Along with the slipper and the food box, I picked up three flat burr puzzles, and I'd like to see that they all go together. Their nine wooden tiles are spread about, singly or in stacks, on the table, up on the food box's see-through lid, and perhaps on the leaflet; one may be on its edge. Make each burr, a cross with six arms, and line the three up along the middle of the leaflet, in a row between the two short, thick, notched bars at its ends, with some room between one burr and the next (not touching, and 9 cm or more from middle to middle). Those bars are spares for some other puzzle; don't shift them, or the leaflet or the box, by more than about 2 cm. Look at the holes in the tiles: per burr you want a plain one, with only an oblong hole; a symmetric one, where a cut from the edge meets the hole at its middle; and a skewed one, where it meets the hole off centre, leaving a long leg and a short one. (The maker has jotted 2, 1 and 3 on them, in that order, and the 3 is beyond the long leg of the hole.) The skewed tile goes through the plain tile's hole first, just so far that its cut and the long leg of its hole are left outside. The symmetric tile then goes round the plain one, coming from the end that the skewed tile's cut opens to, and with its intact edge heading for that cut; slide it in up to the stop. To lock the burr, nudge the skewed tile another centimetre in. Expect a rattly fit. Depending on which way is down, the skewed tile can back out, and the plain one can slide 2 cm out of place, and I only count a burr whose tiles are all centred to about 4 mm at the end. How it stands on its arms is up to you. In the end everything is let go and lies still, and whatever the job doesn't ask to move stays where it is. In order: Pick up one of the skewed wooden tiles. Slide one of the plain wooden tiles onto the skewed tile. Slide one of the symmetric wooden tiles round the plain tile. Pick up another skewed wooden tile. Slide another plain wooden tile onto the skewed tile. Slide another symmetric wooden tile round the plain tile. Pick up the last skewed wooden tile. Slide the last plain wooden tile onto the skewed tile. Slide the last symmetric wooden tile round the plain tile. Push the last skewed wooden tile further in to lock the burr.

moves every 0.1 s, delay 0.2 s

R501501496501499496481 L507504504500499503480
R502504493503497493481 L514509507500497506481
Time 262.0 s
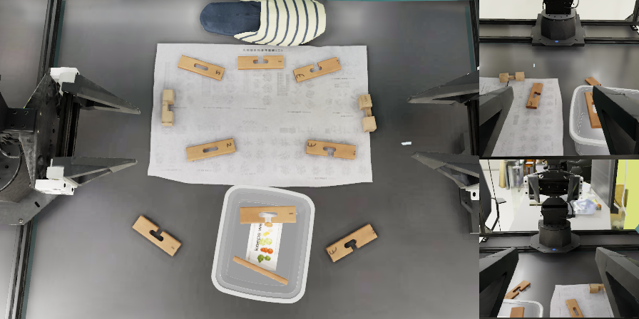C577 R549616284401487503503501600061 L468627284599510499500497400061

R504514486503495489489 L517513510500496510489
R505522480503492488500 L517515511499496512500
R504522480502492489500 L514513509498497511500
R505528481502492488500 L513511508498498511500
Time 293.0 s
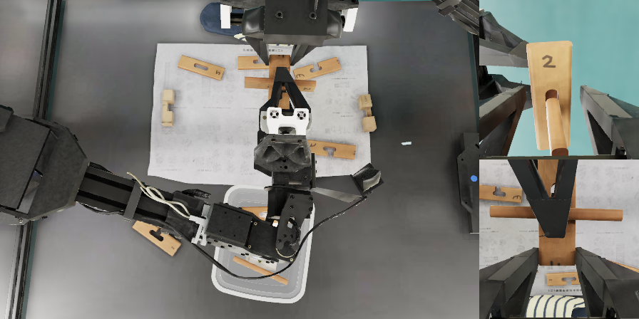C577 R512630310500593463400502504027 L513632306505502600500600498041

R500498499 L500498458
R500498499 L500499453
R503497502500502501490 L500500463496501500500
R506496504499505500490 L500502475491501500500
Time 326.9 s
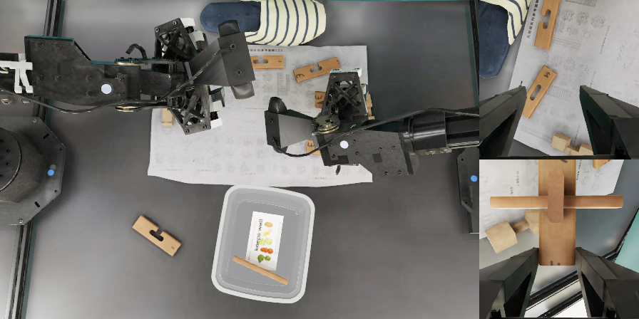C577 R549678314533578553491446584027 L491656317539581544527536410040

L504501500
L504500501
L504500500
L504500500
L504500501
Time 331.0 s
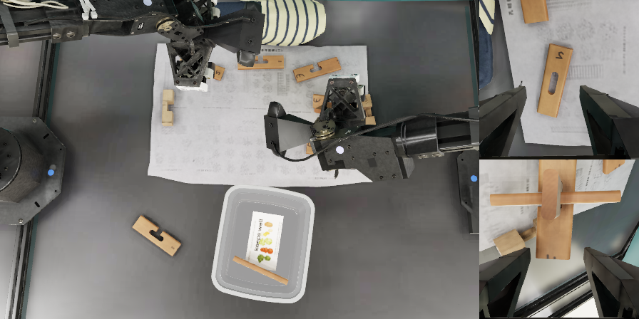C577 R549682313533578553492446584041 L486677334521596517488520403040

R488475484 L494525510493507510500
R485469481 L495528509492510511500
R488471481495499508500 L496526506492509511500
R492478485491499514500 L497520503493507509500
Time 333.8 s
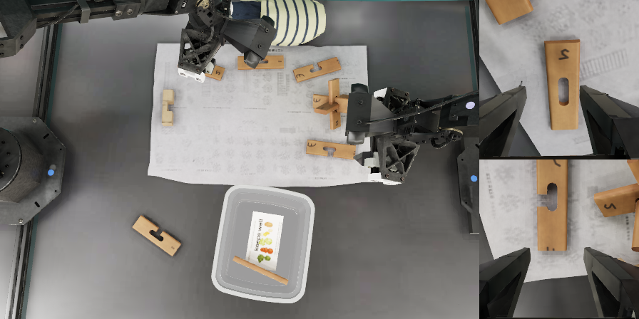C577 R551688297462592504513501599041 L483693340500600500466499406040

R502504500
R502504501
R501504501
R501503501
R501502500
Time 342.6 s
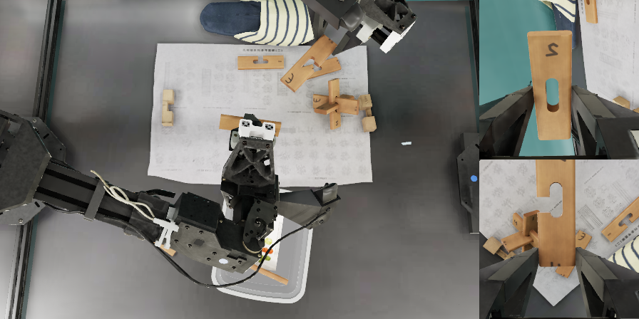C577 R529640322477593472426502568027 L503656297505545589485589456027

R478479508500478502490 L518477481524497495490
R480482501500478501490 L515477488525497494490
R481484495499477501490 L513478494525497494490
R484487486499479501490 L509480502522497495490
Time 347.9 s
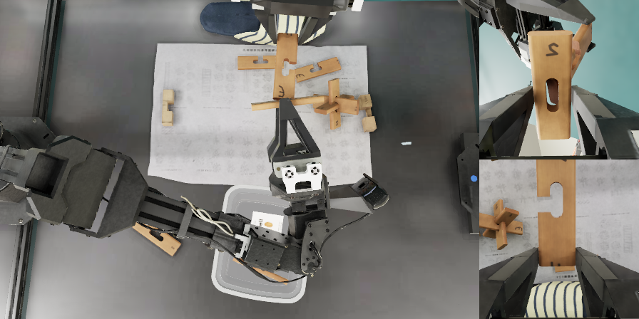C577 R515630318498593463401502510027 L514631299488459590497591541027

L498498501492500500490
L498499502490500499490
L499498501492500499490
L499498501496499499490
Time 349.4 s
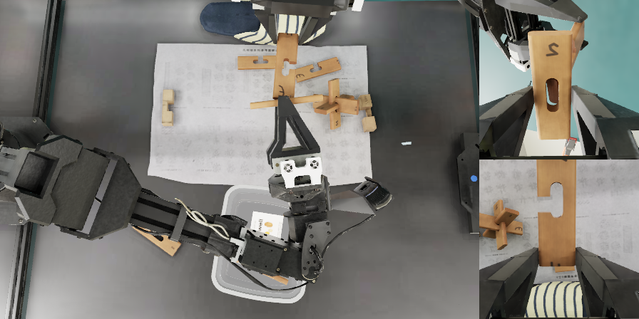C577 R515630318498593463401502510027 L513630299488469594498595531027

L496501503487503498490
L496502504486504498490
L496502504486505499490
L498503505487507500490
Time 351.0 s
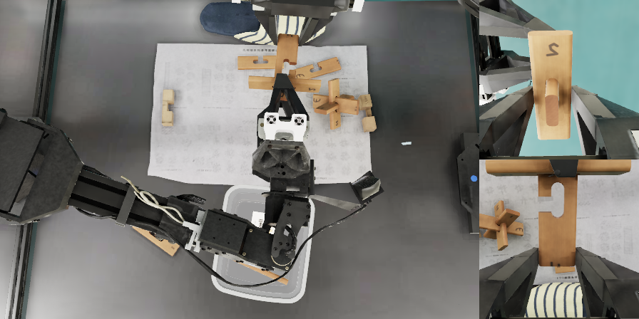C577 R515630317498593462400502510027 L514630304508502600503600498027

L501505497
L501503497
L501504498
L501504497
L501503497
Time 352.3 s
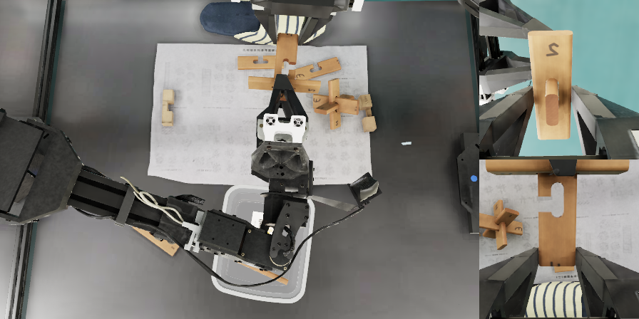C577 R515630318498593463400502510027 L514631304508501600503600499027

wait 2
R500500497 L500501502
R499501496500499500490 L500500504
R498500491500498500490 L500500504500499500490
R497500488500497500490 L499500504
R497500486500496500490 L499500505
R496500485500496500490 L500500505
R497500487500497500490 L500499505
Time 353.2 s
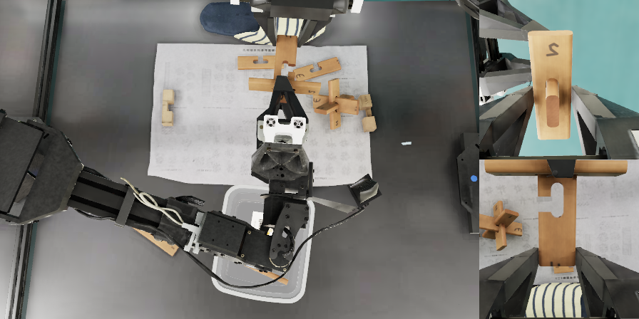C577 R514630316499593463400502508027 L514631304509501600503600498027

R496500486500497500490 L499501508500498501490
R496500486500497500490 L498500511
R496500486500497500490 L499500512501497500490
R497500489 L499499511
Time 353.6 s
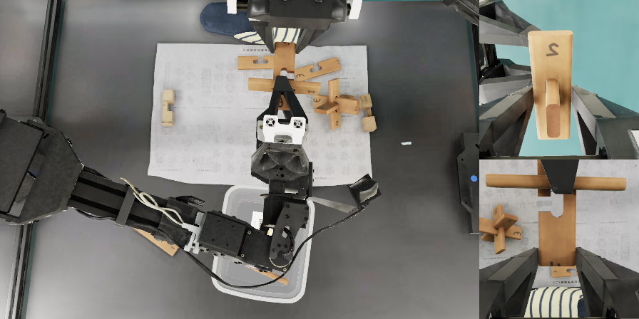C577 R514630314500593463400502506027 L513631304508501600503600498027

R498500492 L499500510
R498500493 L500500507
R499500494 L500500507
R499500494 L500499507
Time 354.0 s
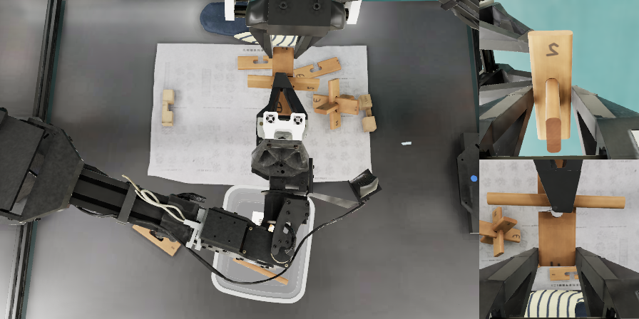C577 R513630313500593463400502505027 L513631305507501600503600499027

R499500494 L500500507
R499500495 L500500504
R499499496
hold
hold
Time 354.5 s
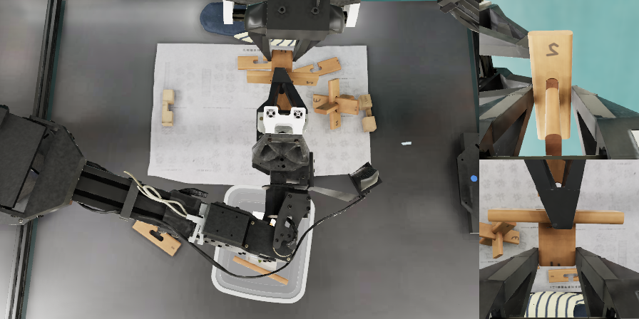C577 R513630312500593463400502504027 L513631307506500600503600499027

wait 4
L500500500499500500515
L500500500499500500515
L499500500500500500513
R502500506 L498499499
R504501509 L498498498
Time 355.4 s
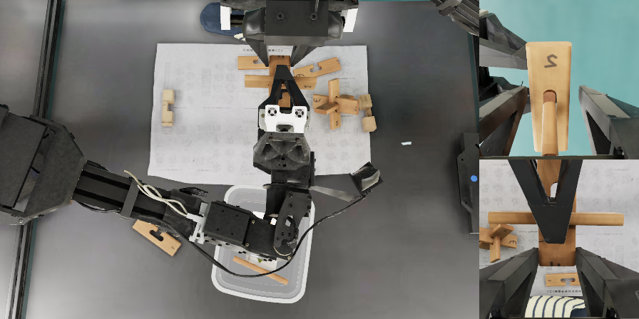C577 R512630309500593462400501503027 L514632307506501600503600498040

R503500508 L498498498
R503499507 L499499493
R502499504 L499499488
L499499479
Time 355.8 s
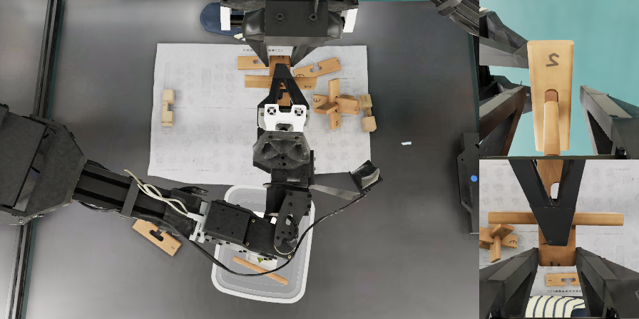C577 R512630310500593463400502503027 L513632308506501600503600499041

L500500470
L499499462
L498500456
R500499499499504501490 L498500466497503497500
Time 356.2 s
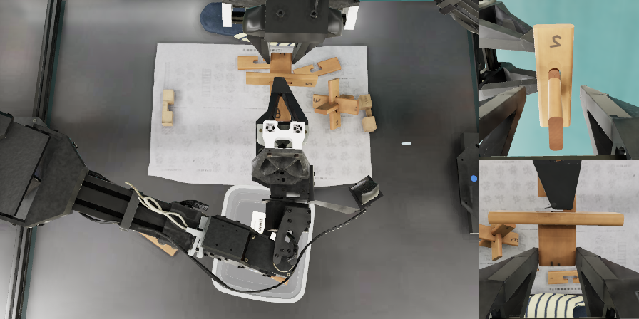C577 R513630311500593463400502504027 L513631300505500600503600499041

R500500499500508500490 L499500478494504494500
R500500499500515500490 L499501483491506489500
R500501498500519500490 L497499485488506485500
R501503498500521501490 L494498481485508483500
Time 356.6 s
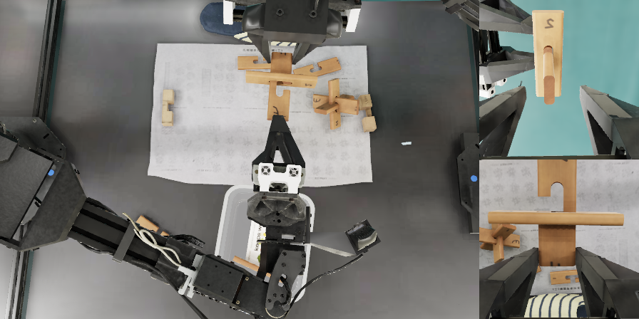C577 R513630311498593463401503513027 L513633290509505599508600494041

R501504497500521501490 L492499479484508483500
R502505497500521501490 L490502479484507484500
R502506497500522500490 L488504481484506485500
R502507495500521500490 L487505482483505486500
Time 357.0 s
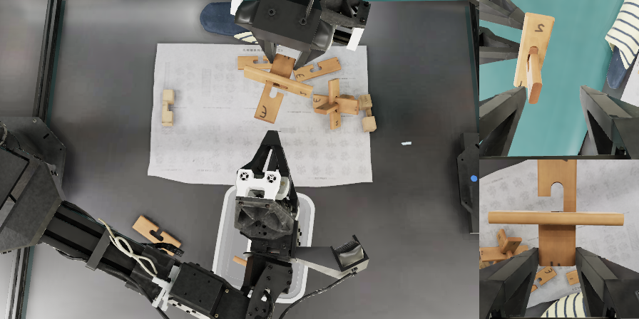C577 R514631310487593465408502539027 L511635283519520596527593476041

R502507494500521500490 L486508482483504486500
R502508493500521500490 L484510482482503487500
R501508491500521500490 L483512482481502487500
R501509490500520501490 L481513483481500488500
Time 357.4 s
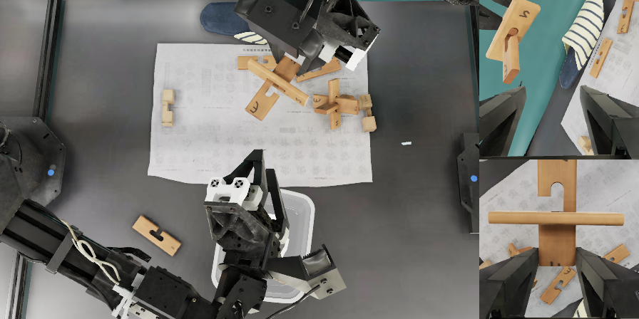C577 R516633310479593470421502561027 L508638278527533591539582459041

R502509490500520500490 L480514484481499489500
R502509490501520500490 L479516485481498489500
R501509491500520500490 L479517485481497490500
R500509491500518500490 L479517486482496491500
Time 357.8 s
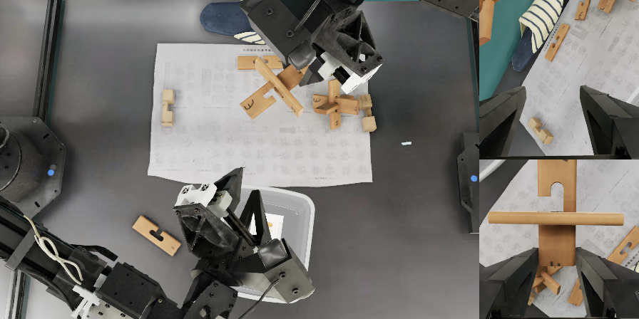C577 R518635307472593476440502580027 L502643272531548582552563443041

R500508493500516500490 L481516488485496493500
R500507494501513500490 L484513490487497495500
R498506495501507500490 L489508494492498497500
R498506496500505500490 L490507495494498498500
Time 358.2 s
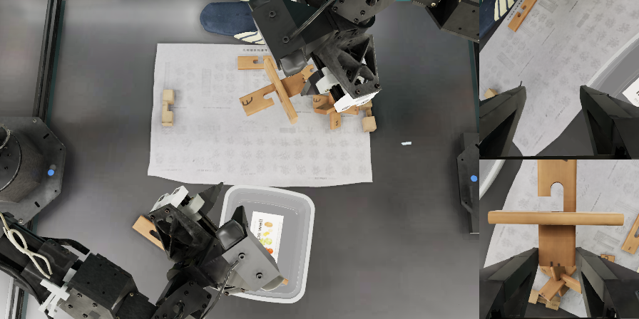C577 R519637305467593485463502593027 L496650268533561572563543435041

R497505496500505500490 L491506496494498498500
R497505496500506500490 L490507495494498498500
R497505495500505500490 L491506495495499498500
R497505495500505500490 L491506496495498499500
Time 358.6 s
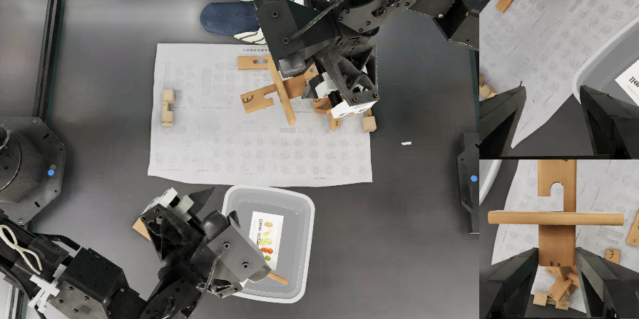C577 R520637305466593487469502595027 L493652267532565569566537435041

R497505497501505500490 L491507495495499499500
R497505496501505499490 L491506496495499499500
R497504497 L494503497497500499500
R497503497 L496502497
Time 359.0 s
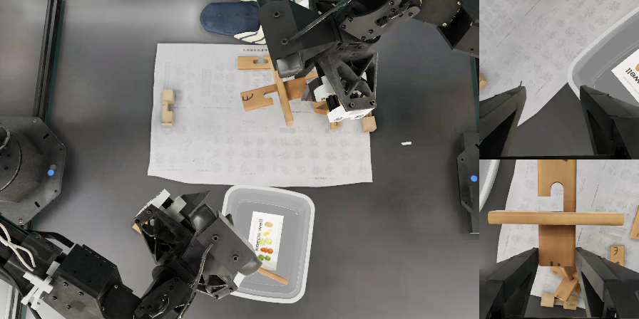C577 R520638304465593490476502597027 L491654266532568566569531435041

R496504497 L497501498
R496504498 L496501498
R497504498 L497500499
R497504498 L496501498
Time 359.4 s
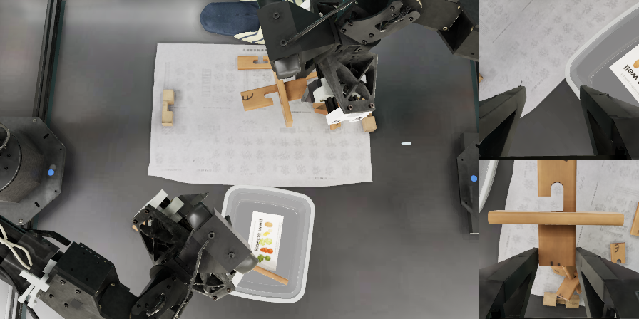C577 R520638304465593491478501598027 L491654265532569565570529435041

R497504499 L498500499
R498503499
R498503500
R499503501
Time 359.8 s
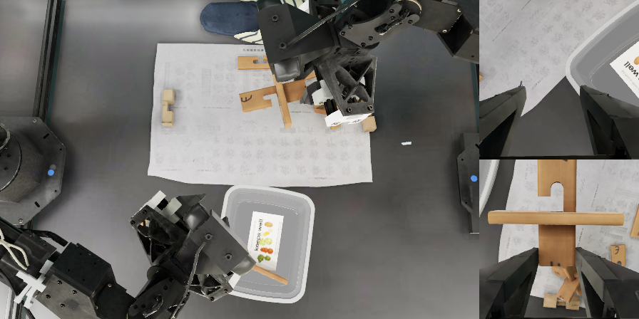C577 R520638303464593491478501598027 L490654265532569565569529434041

hold
hold
hold
hold
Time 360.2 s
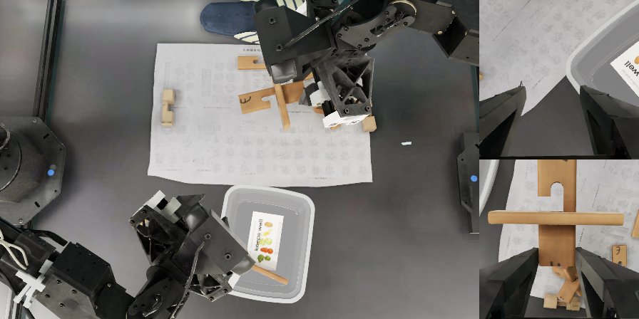C577 R519639303465593491478501598027 L490655265532569565569529434041

R501501499499507501490 L493508497494495498500
R502501497499515501490 L485516493487491496500
R503502497500520500490 L481521491484488495500
R504498496501520501490 L480522491484487495500
R504497498501516501490 L480522492484486495500
R504497500502513501490 L480521492485486496500
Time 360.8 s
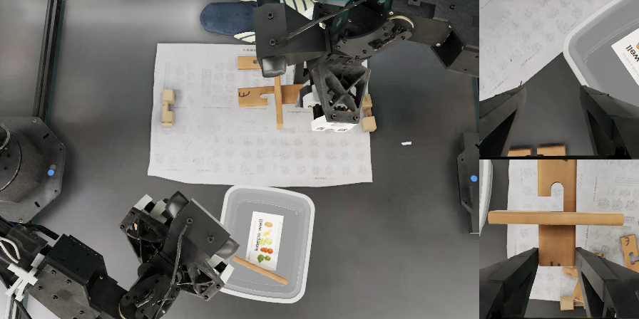C577 R519641303464593496498503600027 L485660263529576558578516440041

R503496500502507501490 L481522493485485497500
R502495499 L481522494486484498500
R503495499 L482521494486483498500
R503495501 L482521495487482498500
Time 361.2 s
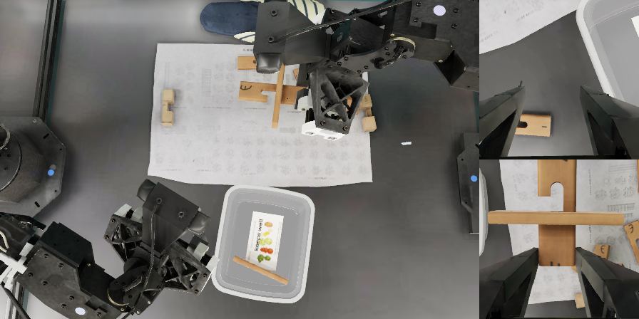C577 R520641303464593502512502599027 L478667260524585548589501454041

R503495500 L484520497488482498500
R502495500 L485520499488481499500
R502496500 L486519499489481500500
R501498500 L486519500489480500500
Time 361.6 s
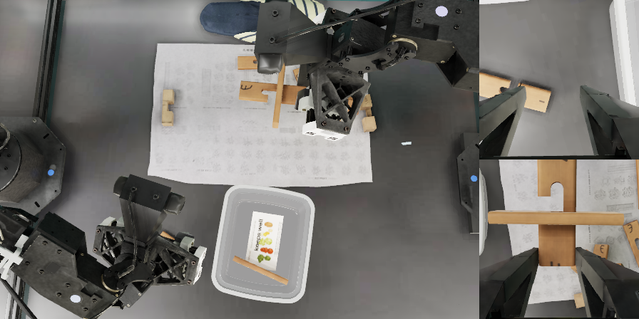C577 R520640303464593503512502599027 L472673258518591538596492474041

L486519499490479500500
L487518499490479501500
L488517499491480501500
L489517500491480501500
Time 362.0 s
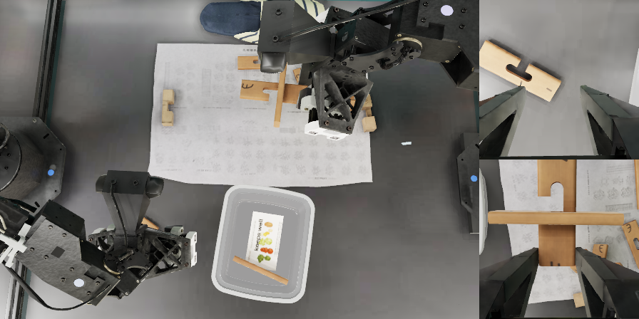C577 R520640303463593503512502599027 L467679257511595529599489500041

L489516500491479501500
L490515500491479501500
L491514500492478501500
L492514500493478501500
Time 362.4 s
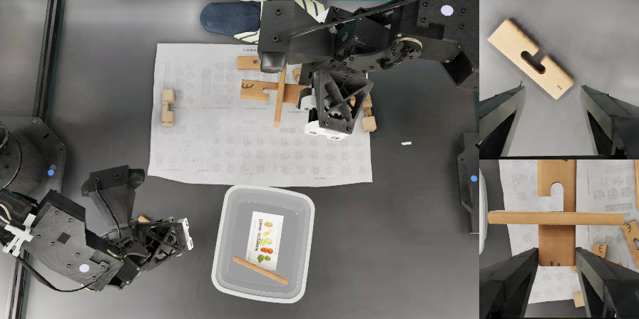C577 R520640303463593503512501599027 L463684256505598520596490525041

L493514500493478501500
L493513501493479502500
L495510501495486502500
L495510501495485502500
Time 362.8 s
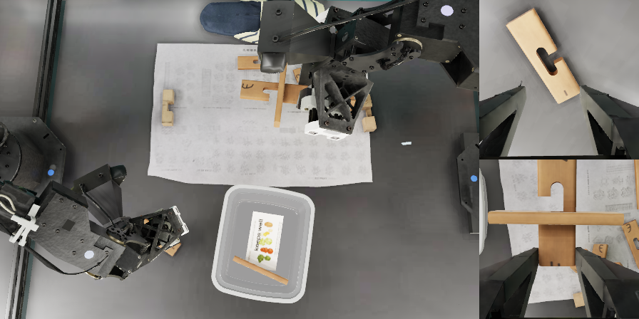C577 R520640303464593503512501599027 L461688256501599511585493553041

L495511501494482502500
L496509501496486502500
L497508501496485502500
L496509501495482502500
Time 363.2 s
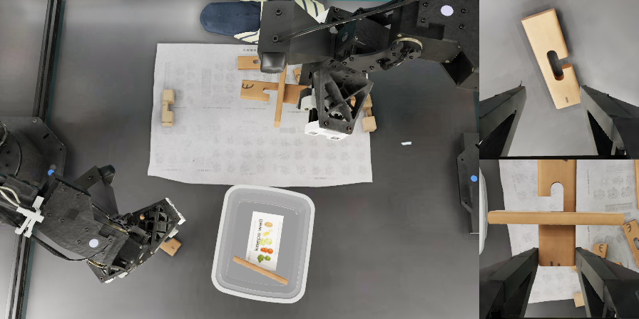C577 R520640303464593503512501599027 L460690256500600506574496567041

L496510502495482502500
L497508501496484502500
L498506501497490502500
L498505501499495502500
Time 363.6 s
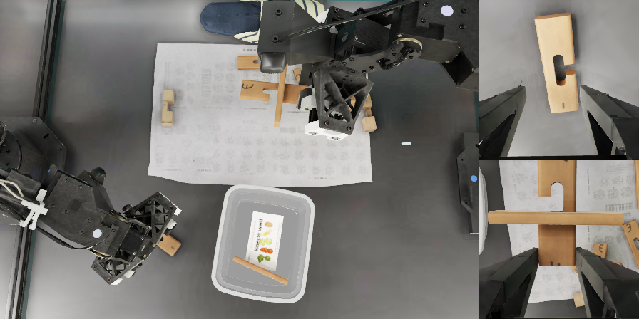C577 R520640303464593503512501599027 L459691255499600500561500580041

L497505502500497502500
L498504502
L498504501
L499504501
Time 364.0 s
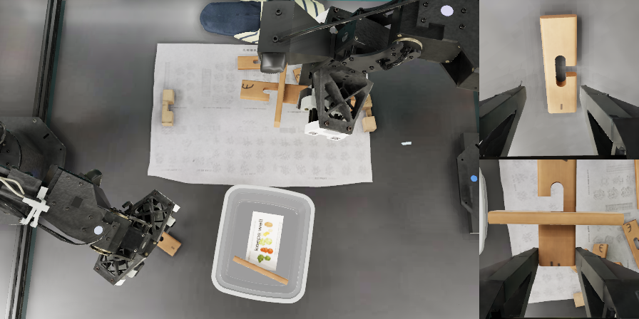C577 R520640303464593503512501599027 L459692255499600499558501581041

L498504501
L498504502
L499503501
L499502500
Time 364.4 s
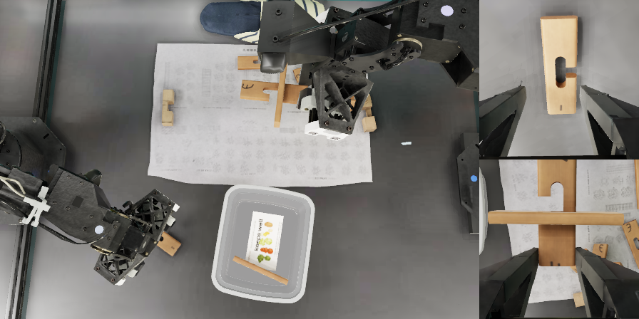C577 R520640303464593503512501599027 L459692256499600499557501582041

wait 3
L502501501
L505502502
L507502504499501500500
L509501503
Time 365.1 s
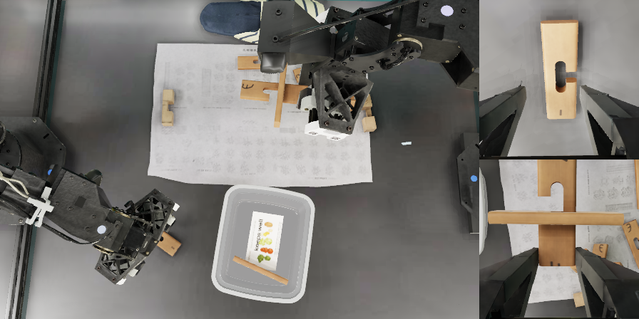C577 R520640303464593503512501599027 L459693256497600500556502583041

L511501500
L512502496
L511502494
L510500495
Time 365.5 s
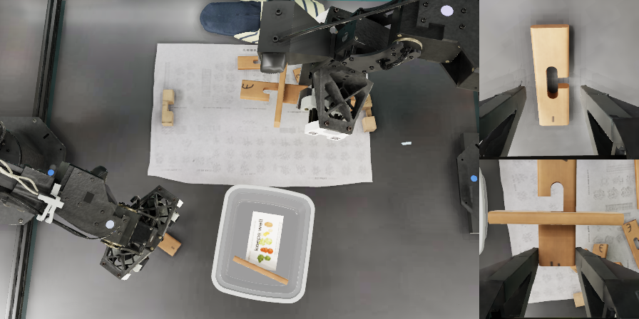C577 R520640303464593503512501599027 L460695257496600499557503582041

L508501495
L508503494
L509503493
L508504493
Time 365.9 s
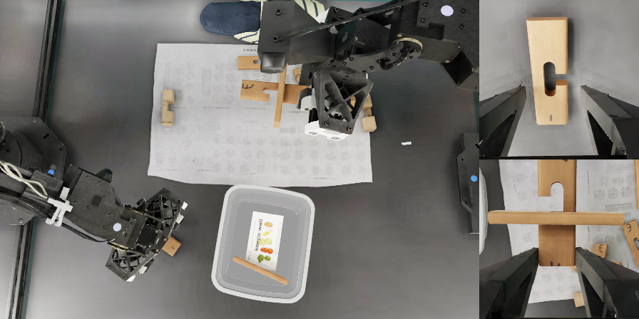C577 R520640303464593503512501599027 L461696257496600499557503582041

L507503493
L507502493
L506503493
L506501494
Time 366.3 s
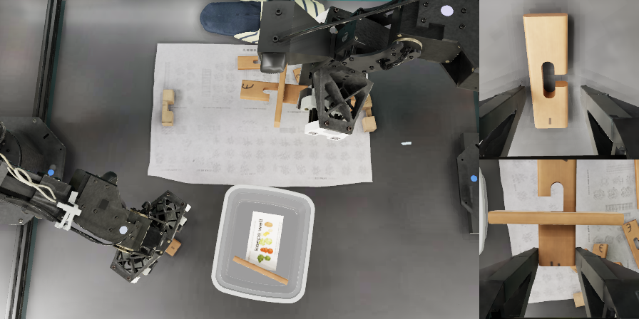C577 R520640303464593503512501599027 L462699256496600499557503582041

L505499495
L504497496
L504497496
L504497496
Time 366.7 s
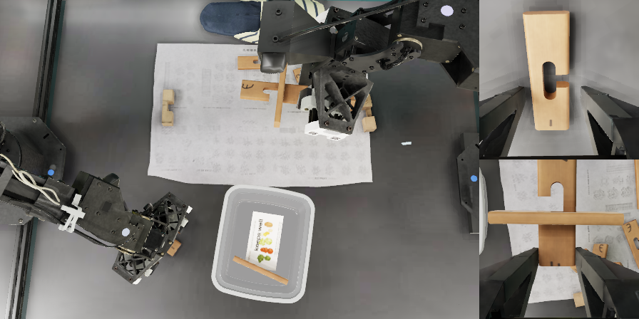C577 R520640303464593503512501599027 L463700255496600499557503582041

L504497495
L504498497
L503498498
hold
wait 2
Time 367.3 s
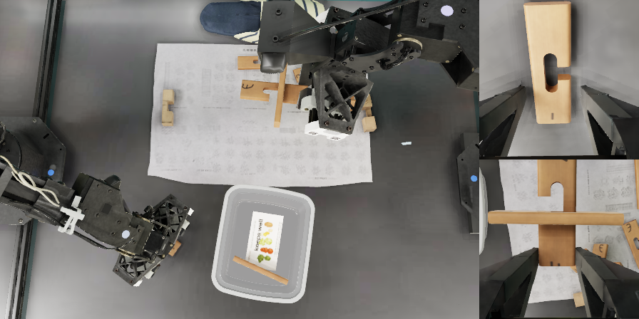C577 R520640303464593503512501599027 L464699254497600499557502582041

hold
L500500500501500500460
L499500500500500500460
L499500500500500500473
L499500500500500500473
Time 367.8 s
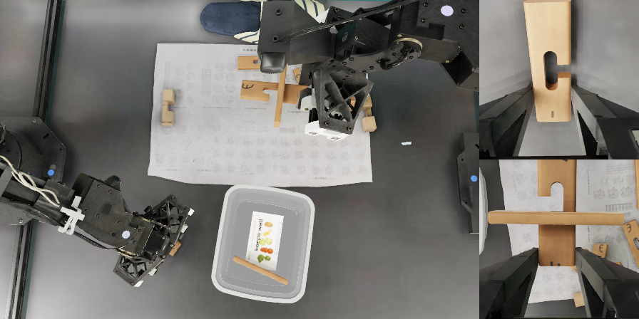C577 R520640303464593503512501599027 L464699254498600499557502582027

L500500500500500500473
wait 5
L500496500
L499492501
L500481500
L502472500
L503472499503507497490
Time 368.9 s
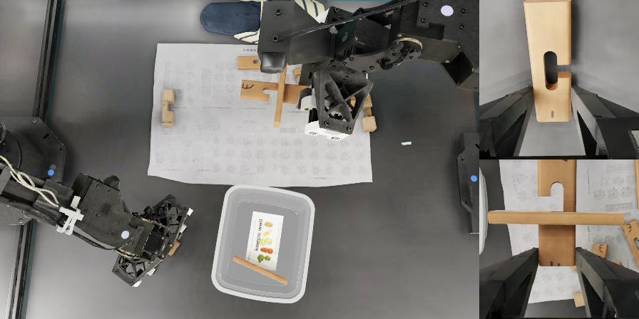C577 R520640303464593503512501599027 L463698255496600499557503582027

L504476500506514496490
L505478499509519496490
L506479500510520495490
L509478501511519495490
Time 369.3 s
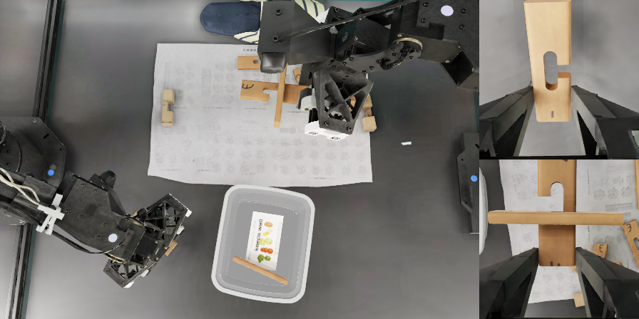C577 R520640303464593503512501599027 L464689255499600505567497574027

L510479501511518495490
L512479502512518495490
L514479502512518495490
L516478502513518496490
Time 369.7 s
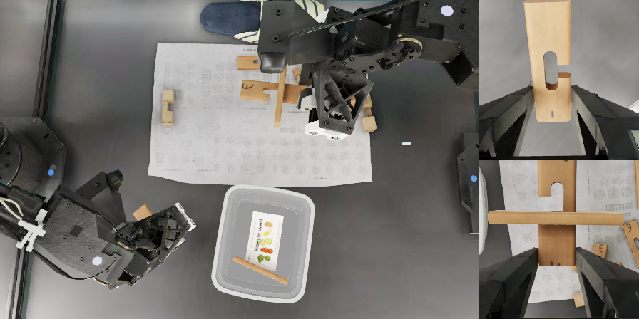C577 R520640303464593503512501599027 L466684255505598517580486558027

L517478503514518496490
L519479504516517496490
L520481504516515496490
L521482505517515497490
